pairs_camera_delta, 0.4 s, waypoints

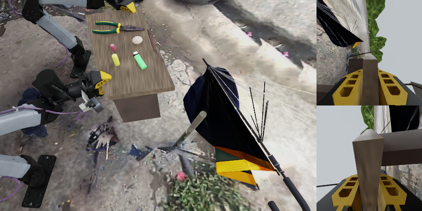R -168 -85 713, 96 -28 7, 7 46 88, 22. L -101 -379 860, 69 62 -37, -6 -46 -88, 22. Camera 843, -4 -53 -85

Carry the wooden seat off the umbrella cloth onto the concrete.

R: position x=-26 y=+34 z=+41 rotation rx=-0.2 ry=-3.5 rz=+3.7 grip=-22 | L: position x=-15 y=+33 z=+39 rotation rx=+0.4 ry=-3.0 rz=+3.6 grip=-22
